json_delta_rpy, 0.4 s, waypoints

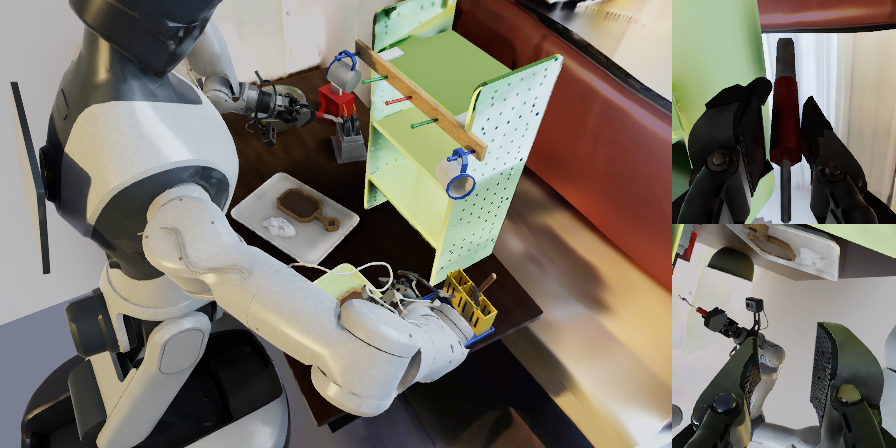R 328 -230 136, 4 85 -53, -92 -18 -35, 30. L 433 284 216, 86 -42 -30, 46 89 7, 15. Camera -40 -735 1077, 31 57 -76, 88 -47 0

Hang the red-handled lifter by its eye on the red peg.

{"right": {"position": {"x": -13.0, "y": 84.5, "z": 8.6}, "rotation": {"roll": 17.6, "pitch": -12.8, "yaw": -12.2}}, "left": {"position": {"x": -37.4, "y": -117.6, "z": 71.2}, "rotation": {"roll": 7.1, "pitch": 18.0, "yaw": -15.5}, "grip": 0.00}}
